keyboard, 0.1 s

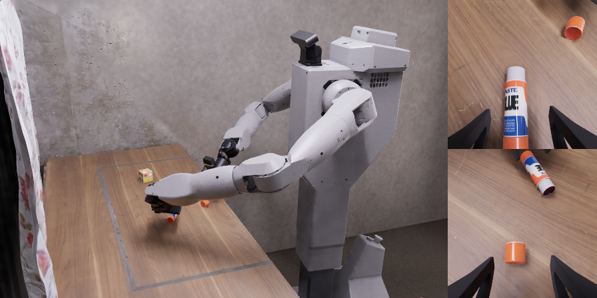R -70 806 1720, -47 64 -61, -80 -1 60, 54. L -199 824 1576, 19 65 74, 97 -2 -24, 55. Base. Camera 875, 0 34 94, 100 0 0

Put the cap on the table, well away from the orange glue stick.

L> a4 r15 s8 z5
